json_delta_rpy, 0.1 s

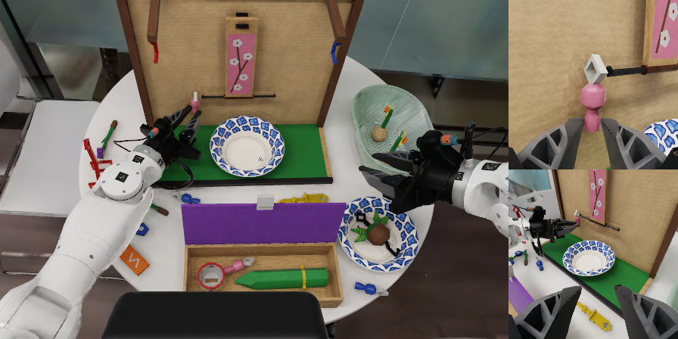R 387 -266 252, 67 58 -47, 65 -76 0, 28. L 634 57 99, 87 -49 0, -49 -87 -1, 14. Camera 3 -3 847, 53 -8 -84, -6 -100 6

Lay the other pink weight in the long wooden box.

{"left": {"position": {"x": -10.3, "y": 6.5, "z": 5.9}, "rotation": {"roll": 2.3, "pitch": 0.6, "yaw": -2.4}, "grip": 0.00}}
